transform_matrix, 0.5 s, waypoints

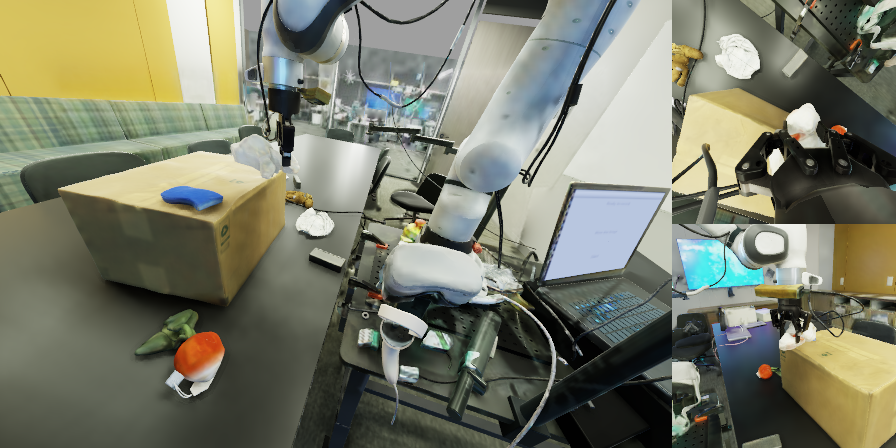R 468 35 357, -4 1 -100, -58 81 3, 54. Camera 194 565 512, 17 -86 -49, -95 -27 15
matrix: -0.813 -0.580 -0.041 0.468 -0.581 0.814 0.006 0.035 0.029 0.029 -0.999 0.357; gripper: 0.054

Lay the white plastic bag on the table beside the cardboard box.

matrix: -0.870 -0.494 0.000 0.383 -0.493 0.870 -0.006 0.046 0.003 -0.005 -1.000 0.292; gripper: 0.015
